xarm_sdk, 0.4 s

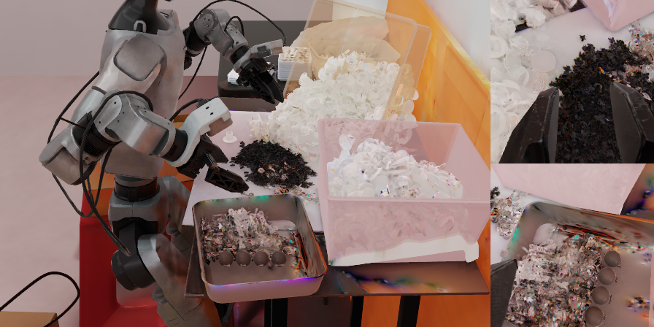R 160 -280 172, 74 33 -58, 37 -93 -6, 82. L 242 123 122, 60 -55 -58, -58 -80 16, 29. Camera 189 -1215 698, -1 88 -48, 100 1 0
right.set_servo_cartesian([160.3, -279.6, 171.9, -174.2, -54.2, 17.1])
right.set_gripper_position(850)
left.set_servo_cartesian([241.8, 122.6, 122.1, 164.8, -52.9, -23.6])
left.set_gripper_position(295)

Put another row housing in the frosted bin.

right.set_servo_cartesian([160.3, -279.5, 172.0, -174.2, -54.2, 17.2])
left.set_servo_cartesian([194.3, 222.7, 71.8, 174.9, -41.9, -9.9])
left.set_gripper_position(294)
